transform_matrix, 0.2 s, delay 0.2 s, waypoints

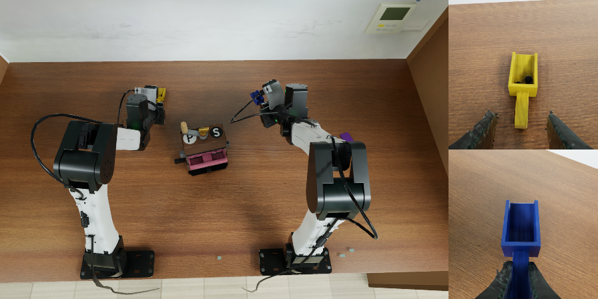R 477 -190 107, 72 34 -61, 46 -89 5, 11. L 533 187 40, 86 -9 -50, -11 -99 0, 40. Camera -46 -36 878, 43 -2 -90, -2 -100 2
right matrix: 0.522 0.459 0.719 0.477 0.315 -0.887 0.338 -0.190 0.793 0.050 -0.607 0.107; gripper: 0.011
left matrix: 0.500 -0.107 0.859 0.533 -0.056 -0.994 -0.092 0.187 0.864 -0.002 -0.503 0.040; gripper: 0.040

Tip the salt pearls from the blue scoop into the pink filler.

right matrix: 0.524 0.460 0.717 0.494 0.279 -0.888 0.366 -0.176 0.805 0.008 -0.594 0.085; gripper: 0.000
left matrix: 0.504 -0.100 0.858 0.532 -0.053 -0.995 -0.084 0.188 0.862 -0.003 -0.506 0.040; gripper: 0.039
